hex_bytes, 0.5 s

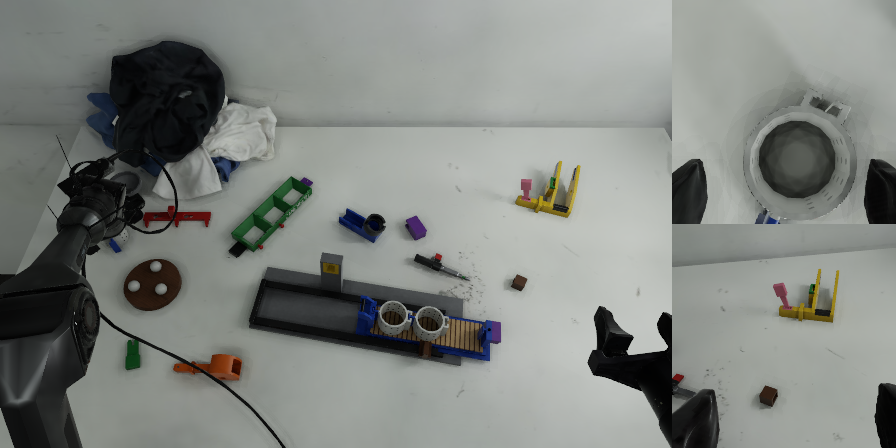R 349 512 218, 11 41 90, 99 -1 -12, 63. L -427 730 496, -37 87 32, 66 1 75, 66. Camera 774, 0 82 57, 100 0 0

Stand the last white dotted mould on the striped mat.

8008008008008008005BB7FE7FF8B9800800800548
